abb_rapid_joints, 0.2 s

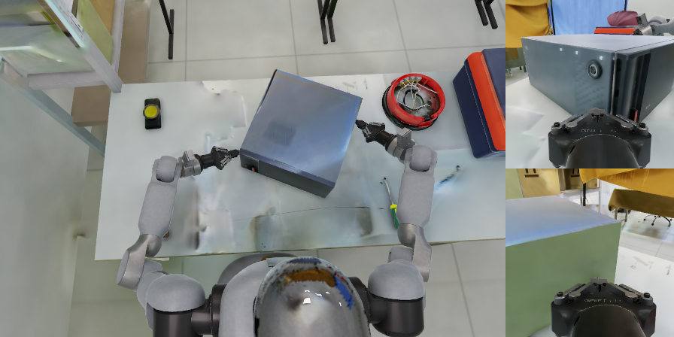R joints -51 61 39 64 3 -10 -57, 625 -359 68, 74 52 -42, 57 -82 -1, 0. L joints 54 -58 -12 -71 -19 -3 61, 522 90 59, 33 -89 -30, -94 -34 0, 0. Camera 65 59 1228, 31 -1 -95, -5 -100 -1
T_ROB_R: MoveAbsJ [-51.4,61.3,38.9,64.0,3.2,-9.9,-57.2], vmax, fine, tool0;
T_ROB_R: g_MoveTo 0.0;
T_ROB_L: MoveAbsJ [54.3,-57.8,-12.0,-70.9,-18.5,-2.9,61.1], vmax, fine, tool0;
T_ROB_L: g_MoveTo 0.0;

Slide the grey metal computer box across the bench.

T_ROB_R: MoveAbsJ [-45.7,60.8,36.6,58.8,3.0,-7.6,-60.5], vmax, fine, tool0;
T_ROB_L: MoveAbsJ [55.0,-58.0,-12.0,-73.2,-19.0,-2.4,61.6], vmax, fine, tool0;
